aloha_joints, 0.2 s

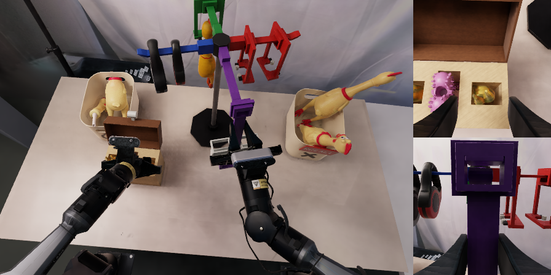R joints 55 78 -50 63 -47 -55, 337 -55 394, 96 26 7, 26 -97 2, 26. L joints -25 74 -47 18 39 -34, 302 221 201, 58 0 -81, 0 -100 0, 49. Camera 53 10 902, 44 2 -90, 9 -100 2
[-0.432, 1.293, -0.829, 0.310, 0.677, -0.588, 0.49, 0.961, 1.361, -0.880, 1.094, -0.826, -0.969, 0.26]

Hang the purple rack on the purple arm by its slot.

[-0.432, 1.293, -0.829, 0.310, 0.677, -0.588, 0.50, 0.935, 1.390, -0.880, 1.020, -0.816, -0.892, 0.00]
